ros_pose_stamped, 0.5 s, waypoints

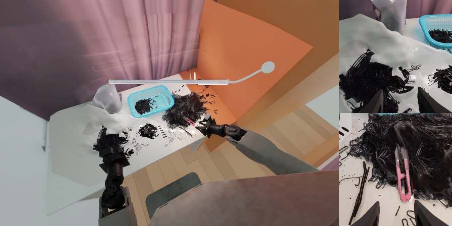R 395 -281 59, 72 40 -57, 47 -88 -1, 39. L 422 193 161, 92 -8 -37, -8 -100 0, 38. Base. Head -26 58. Camera 179 27 743, 47 -22 -85, -42 -91 1
right_pose: {position: {x: 0.3952, y: -0.2810, z: 0.0586}, orientation: {x: -0.859, y: -0.213, z: -0.450, w: 0.120}}
right_gripper: {position: 0.0390}
left_pose: {position: {x: 0.4218, y: 0.1927, z: 0.1605}, orientation: {x: 0.828, y: -0.034, z: 0.559, w: 0.023}}
left_gripper: {position: 0.0384}
base: {forward: 0.0000, left: 0.0000, turn_left: 0.000}
head: {pan: -0.454, tilt: 1.007}

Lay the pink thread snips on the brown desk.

right_pose: {position: {x: 0.3971, y: -0.2842, z: 0.0492}, orientation: {x: -0.860, y: -0.211, z: -0.451, w: 0.115}}
left_pose: {position: {x: 0.4219, y: 0.1928, z: 0.1606}, orientation: {x: 0.828, y: -0.035, z: 0.560, w: 0.023}}
left_gripper: {position: 0.0400}
